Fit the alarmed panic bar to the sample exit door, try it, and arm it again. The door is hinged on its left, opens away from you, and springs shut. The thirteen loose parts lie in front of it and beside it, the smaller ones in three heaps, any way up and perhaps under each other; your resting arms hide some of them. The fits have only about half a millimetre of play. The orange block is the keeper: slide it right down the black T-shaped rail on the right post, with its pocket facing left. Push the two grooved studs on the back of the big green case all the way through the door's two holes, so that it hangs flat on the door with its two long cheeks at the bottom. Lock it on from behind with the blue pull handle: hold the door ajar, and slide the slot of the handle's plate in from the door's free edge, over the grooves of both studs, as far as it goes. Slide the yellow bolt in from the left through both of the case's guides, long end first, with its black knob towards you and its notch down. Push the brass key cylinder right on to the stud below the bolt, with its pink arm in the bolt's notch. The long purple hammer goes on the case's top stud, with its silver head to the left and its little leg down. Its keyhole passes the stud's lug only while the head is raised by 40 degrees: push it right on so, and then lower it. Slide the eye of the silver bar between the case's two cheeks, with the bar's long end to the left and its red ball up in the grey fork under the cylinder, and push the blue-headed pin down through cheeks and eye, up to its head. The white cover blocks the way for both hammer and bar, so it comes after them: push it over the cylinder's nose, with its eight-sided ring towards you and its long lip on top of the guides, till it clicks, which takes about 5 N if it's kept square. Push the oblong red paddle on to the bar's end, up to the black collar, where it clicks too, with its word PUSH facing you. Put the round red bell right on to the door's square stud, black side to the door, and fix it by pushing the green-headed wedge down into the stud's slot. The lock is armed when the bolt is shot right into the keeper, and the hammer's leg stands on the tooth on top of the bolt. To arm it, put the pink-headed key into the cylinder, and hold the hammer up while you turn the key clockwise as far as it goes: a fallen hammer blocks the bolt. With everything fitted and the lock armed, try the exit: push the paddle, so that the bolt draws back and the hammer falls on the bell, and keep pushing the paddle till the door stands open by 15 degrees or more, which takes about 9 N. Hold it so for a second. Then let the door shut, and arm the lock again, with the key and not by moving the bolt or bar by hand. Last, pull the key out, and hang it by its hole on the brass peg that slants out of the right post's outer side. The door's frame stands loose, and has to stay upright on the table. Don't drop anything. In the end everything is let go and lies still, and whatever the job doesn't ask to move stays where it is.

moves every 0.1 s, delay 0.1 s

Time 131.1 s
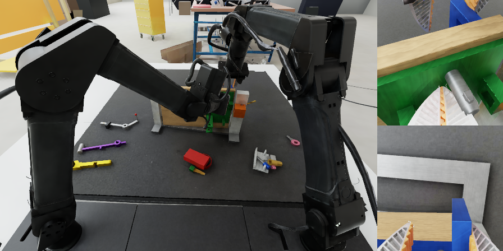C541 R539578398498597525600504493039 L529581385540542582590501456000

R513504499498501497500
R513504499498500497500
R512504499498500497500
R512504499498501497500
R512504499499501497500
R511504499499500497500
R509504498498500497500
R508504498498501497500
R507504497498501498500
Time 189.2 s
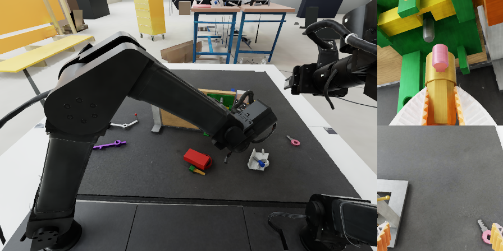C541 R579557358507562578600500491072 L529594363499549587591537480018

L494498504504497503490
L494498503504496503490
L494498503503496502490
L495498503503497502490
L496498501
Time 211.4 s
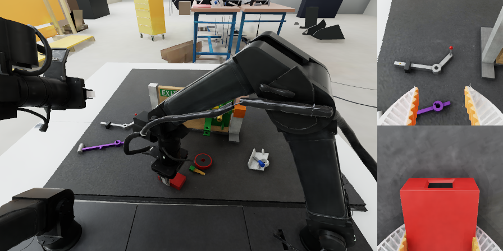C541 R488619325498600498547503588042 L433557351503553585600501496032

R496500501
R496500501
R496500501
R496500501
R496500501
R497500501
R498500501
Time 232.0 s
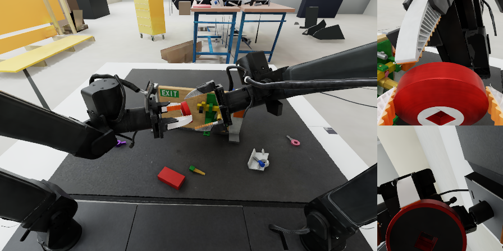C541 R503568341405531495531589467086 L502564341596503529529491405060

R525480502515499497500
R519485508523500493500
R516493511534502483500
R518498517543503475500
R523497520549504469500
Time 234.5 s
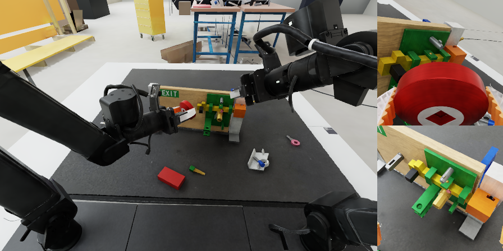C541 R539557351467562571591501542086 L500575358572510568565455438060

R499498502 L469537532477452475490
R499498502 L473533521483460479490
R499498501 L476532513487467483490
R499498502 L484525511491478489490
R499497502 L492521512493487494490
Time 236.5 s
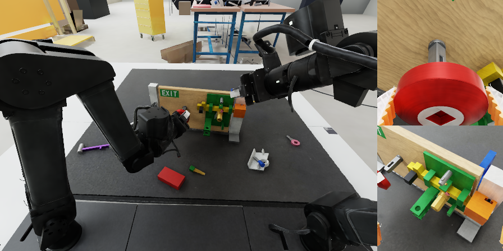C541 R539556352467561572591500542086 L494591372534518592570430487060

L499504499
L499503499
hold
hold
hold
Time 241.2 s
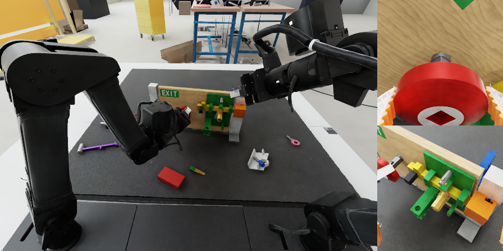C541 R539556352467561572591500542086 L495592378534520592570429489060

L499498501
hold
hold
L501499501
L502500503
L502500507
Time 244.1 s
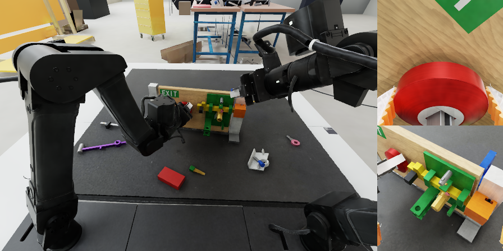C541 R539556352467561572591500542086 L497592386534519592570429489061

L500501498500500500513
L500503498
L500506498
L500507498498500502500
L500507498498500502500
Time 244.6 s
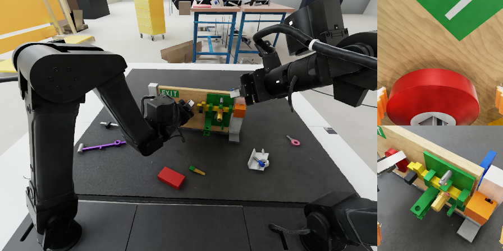C541 R539556352467561572591500542086 L497590386534517593569429488074

L500507498498501502500
L500506498498501502500
L499506498498500502500
L499506498
L499506498
L499506499
L499505499
L499504499
L499503499
L499502499
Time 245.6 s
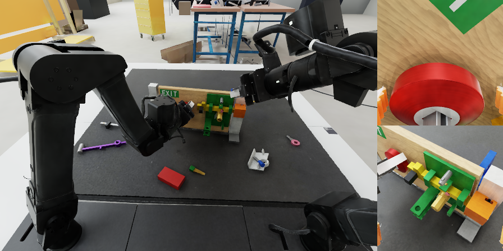C541 R539556352467561572591500542086 L497592386534518592570429489074

hold
hold
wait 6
R497505498499498499460 L498498497
R494510495498495497460 L496496493501499499500
R485528489495489494469 L492495483500499500500
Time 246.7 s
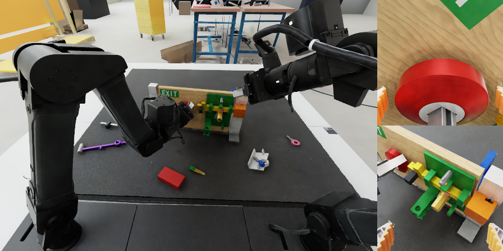C541 R539556352466561572590500543057 L496593385533520592571430490074

R477545483491483490490 L489491475
R469567476487478486495 L488495472498501506500
R465577473485475485500 L490498474496504511500
R463579472485474485500 L494494484494509521500
R463575473486474486500 L494498489490513530500
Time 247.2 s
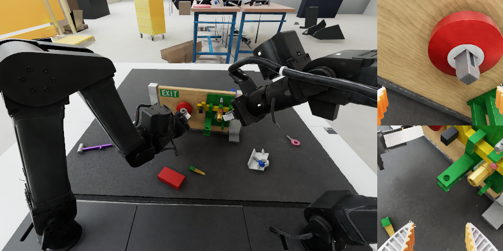C541 R529574344461575554578495563037 L493597374533529590577437492075

R465571474486475487500 L492491489489518536500
R468569474486476488500 L492483489488523537500
R476560476488480490500 L485470484488525535500
R482553477489483491500 L481465477488526533500
R491537481492489493500 L475463463488527531500
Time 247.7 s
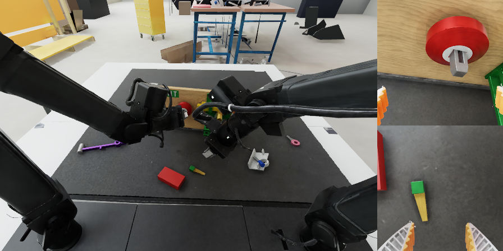C541 R515600335464590526555498584037 L488588371533550580594471480075

R497527485493493495500 L470463454487528529500
R501517490495496497500 L467461448489526524500
R503512492496498498500 L466457446492525520500
R503510493497498498500 L472458453496520513500
R503509493497498499500 L477458461499516507500
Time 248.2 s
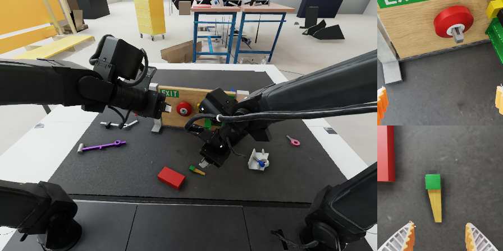C541 R513606332467592519549499587037 L477571358535566567590498456075

R503509493497498499500 L487464476502510501500
R503509493497498499500 L494467487504506497500
R504509494497499498500 L500474494504504495500
R504509494498499498500 L501477497503503495500
R504506495 L502478498503502494500
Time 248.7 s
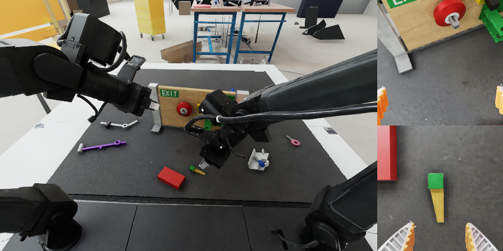C541 R513607331467593518548500588037 L473564351536567565585504448075

R502503497 L502478498503502494500
L503478499503502494500
L503478499503502494500
L502480499503501495500
L501488498502501496500
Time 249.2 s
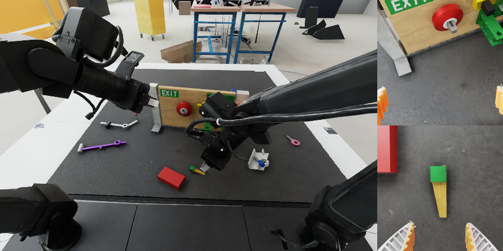C541 R514608330468593517548501588037 L473560351539565565585502447075

L501496499
hold
L500502500
L500502500
L500502501
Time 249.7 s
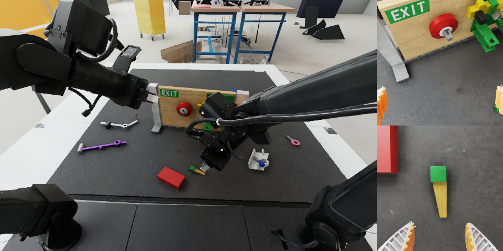C541 R514608330468593517548501588037 L473558351541563566584501446075

L500502501
L500502501
L500502501
hold
L500502501
hold
R498502504501501500500
R495504506503501499500
R492510507503501498500
R490515507503501498500
R491516509502502498500
R492515510502502500500
R494515510502503500500
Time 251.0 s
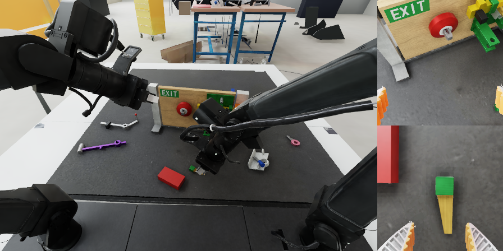C541 R510613331468593517545499589037 L473558351541563565584501446075

R495515509502503500500
R497516506501503499500
R500516504500502498500
R503514502500502497500
R505513500499502497500
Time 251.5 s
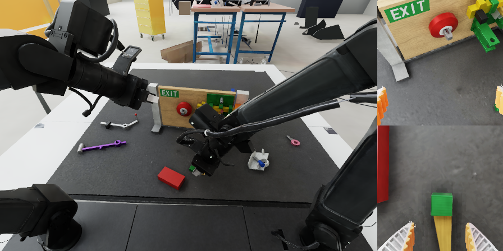C541 R508617333468593517545499589037 L473558351541563565584501446075

R506509500499503497500
R506508499499502497500
R506507500500502497500
R506506500500502497500
R506506500500503497500
R506507499499502497500
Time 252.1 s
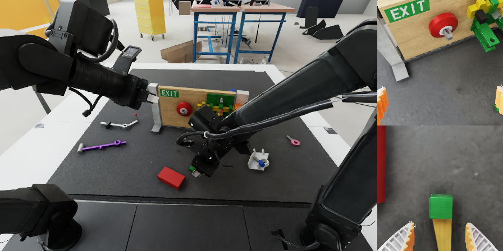C541 R508619333468593517546499589037 L473558351541563565584501446075

R505506499499502497500
R504504500
R502501500
hold
hold
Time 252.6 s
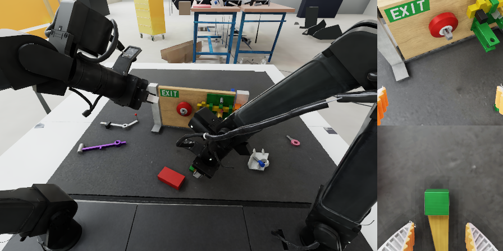C541 R509620333471594518547498588037 L473558351541564565584501446075

hold
hold
R501500499500500500463
R501500499500500500463
R501500499500500500485
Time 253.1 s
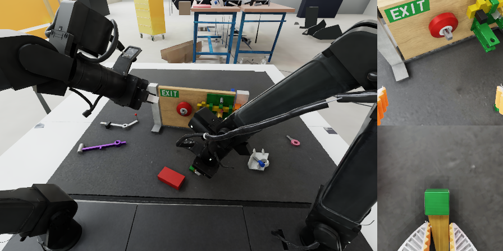C541 R509620333471594518547498588014 L473558351541563565584501446075

R501500499500500500489
R501500499500500500489
R501500500500500500489
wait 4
R505498496498500498490 L507501495495500494461
R509496492496500496490 L514502491490500487461
R508485492496500497490 L527505484479500476479
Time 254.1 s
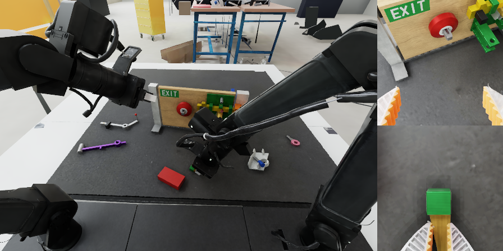C541 R509620333471594517547498588012 L474558350542564564585496448036

R507474493496500498490 L537506478471501467500
R493458503501499507490 L542509476467502463500
R478446514506498517490 L543508475466502462500
R468427526513497533490 L536509478471502468500
R464414532518496546490 L530507482476502474500
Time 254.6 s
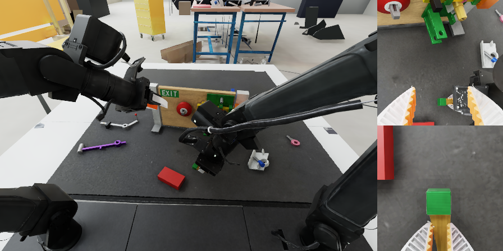C541 R510610331466592517548501588012 L486564343566563542575448459036

R470408534521496552490 L519506487484502484500
R477410529522495552490 L511505491490502491500
R484426523518495542490 L507501493495502495500
R488437519516496535490 L505499494497502497500
R491456512511497523490 L504498496498502498500
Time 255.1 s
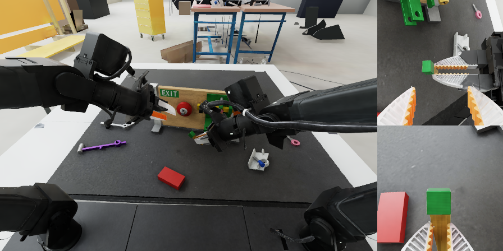C541 R507589341430563533549508587012 L489568341572560535569435468036

R495471507507498514490 L503498496499502498500
R494476505506498510490 L503497496499502498500
R494477505506498508490 L503498496499503499500
R494477505506498508490 L502498497
R494477505506498507490 L502498498
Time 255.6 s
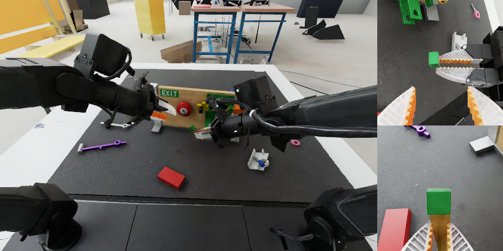C541 R507587342425556535548511587012 L490567341573559534568434469036

R494477506507498507490 L501499498
R494477506507498507490
R495479505506498506490
R496485504504499505490
R497490503503499503490
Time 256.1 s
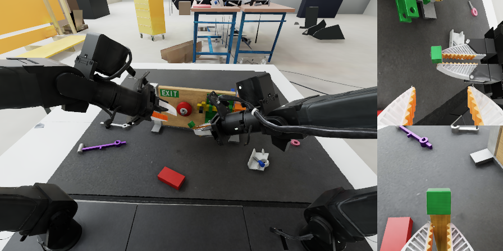C541 R506583343422551536547510588012 L490567340574559533568433468036

R498494503
R499497502
R500498502
R500498501
L500498501
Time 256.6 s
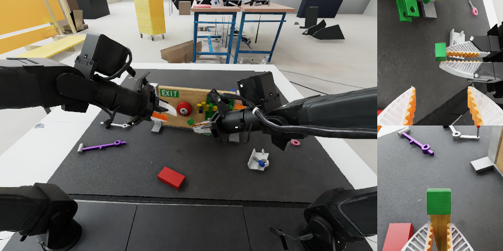C541 R506581343420548536546510588012 L490568340573559533568434468036

L500498501
L500498501
hold
hold
hold
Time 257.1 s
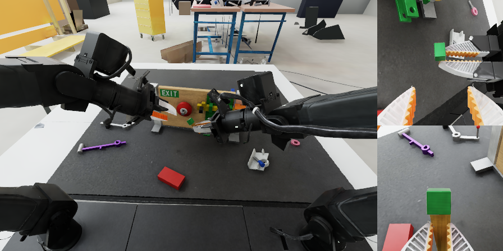C541 R506581343420548536546509588012 L490567340573559533568434468036

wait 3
L504500505501498499500
L508500509502497498500
L514503513502497498500
L520504517502496498500
L520506517502496499500
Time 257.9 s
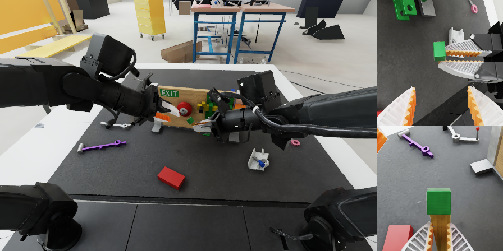C541 R506580343420548537546509588012 L493569340574560531567434468036

L519504517503496498500
L516501517504495497500
L515500517505495497500
L515501515504495497500
L514503514504496497500
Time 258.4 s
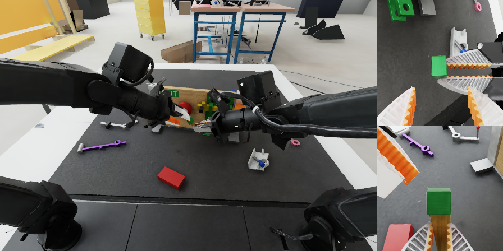C541 R506581343420548536546510588012 L500574343573562529568434468036

L513503513503496498500
L511504512503496498500
L508503509502496499500
L505501508502496499500
L503500507502496499500
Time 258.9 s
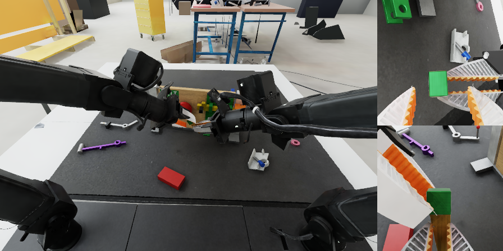C541 R506581343420548536546510588012 L503577344573562529568434468036

L502498508502496498500
L502498507502496498500
L502498507502496498500
L501498507502496499500
L501498507502496499500
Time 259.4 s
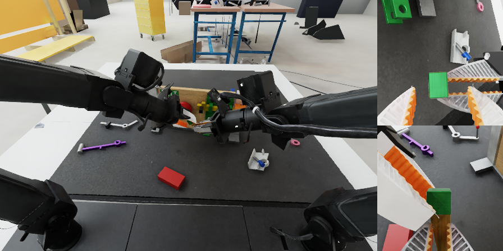C541 R506581343420548536546509588012 L503577345573562529568434469036

L501499505502497499500
L501499504
hold
L499503500
L499503499
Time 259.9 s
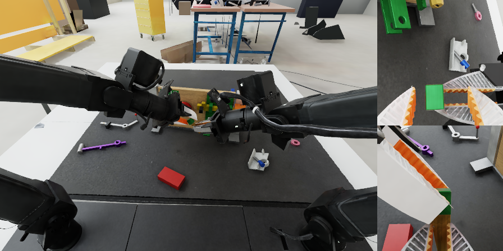C541 R506581343420548536546509588012 L504576347573560533568434469036

L499503498
L499504498
L499504498
L499504498
L499504498
L499503498
L499502499
hold
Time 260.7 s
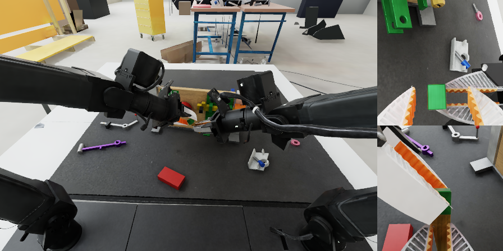C541 R506581343420548536546509588012 L504577346573560533568434469036

hold
L499501499499500500464
L499501499499500500464
L500501499499500500486
L500500499500501500489
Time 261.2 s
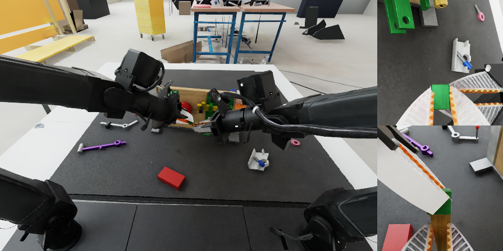C541 R506581343420548537546509588012 L503577347572561533569434470011

L500500499500501500489
L500500499500501500489
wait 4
R500500501500500500527
R500500501500500500527
R499500501500500500521
hold
hold
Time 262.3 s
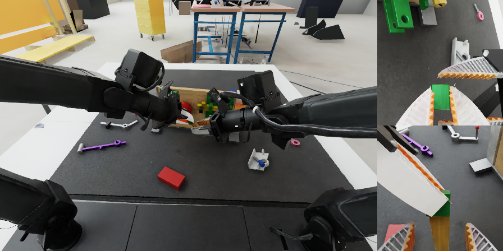C541 R506580343420548537546509588037 L504577347573560533569434470011

hold
hold
R500501500500500500523
R500500500500500500523
R500500500500500500512
R499500500
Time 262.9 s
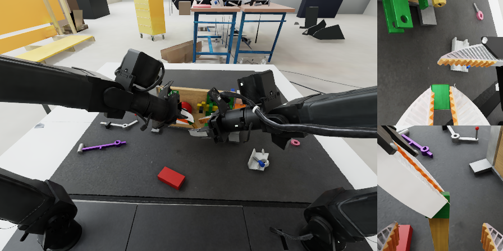C541 R506580344420548537546509588060 L504577346573560533569434469011

L495501503502499506490
L490502506505499511490
L473507512510496525490
L459508520515494537490
L462496537519489539490
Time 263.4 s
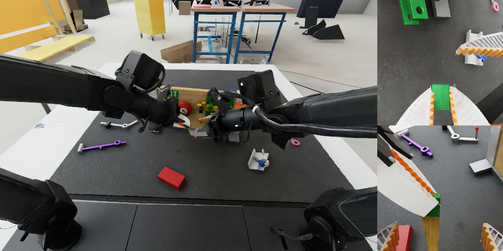C541 R506580344420548537546509588060 L500580346565568534576444467011

L468488549521484537490
L479479560522480533490
L485472566523478531490
R500502500 L492470559521480525490
R501502500 L496471551519483520490
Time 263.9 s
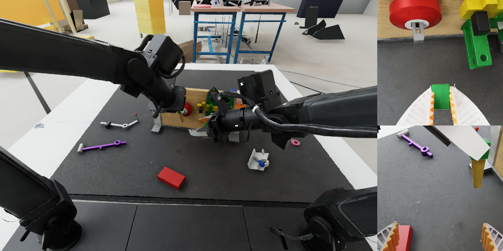C541 R506580344420548537546509588060 L495577364529578556595484472011

R503503496498499499500 L497477533514488513490
R505505493497499498500 L500482522510492508490
R513503485495498497500 L498485513507494505490
R521501478493497497500 L498487509506495503490
R528489480497499499500 L497487508505496503490
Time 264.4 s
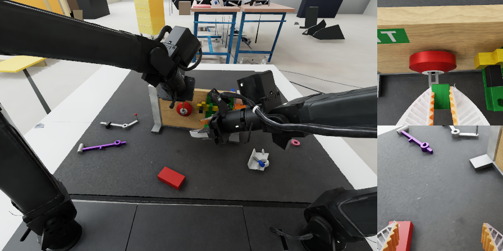C541 R507581343421550536547510588060 L496573374516574566598498479011

R530481482499499501500 L497488507505496503490
R522476496505507506500 L497488507505496502490
R515474510509514510500 L497488507505496502490
R504476520512524517500 L498490506504496502490
R501482528513533524500 L498493505502497501490
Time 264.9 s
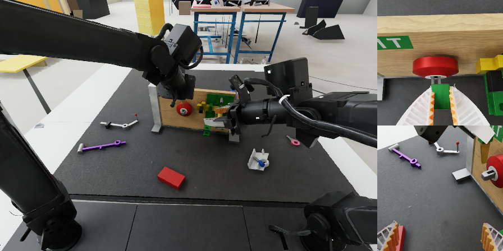C541 R516569344423541548555506583060 L496571375514572568598500480011

R498490526512537528500 L498498502
R500489527511540531500 L498501500
R503494526509541531500 L498501500
R506496523509541531500
R510504521507542528500
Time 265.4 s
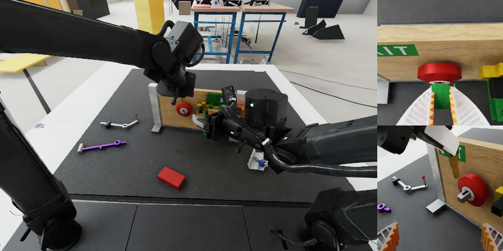C541 R509575351442519579581516556060 L496570375511571569598502482011

R512509519506543527500
R512515518506545524500
R509517520507546523500
R502516520508545522500
R500520518508544520500
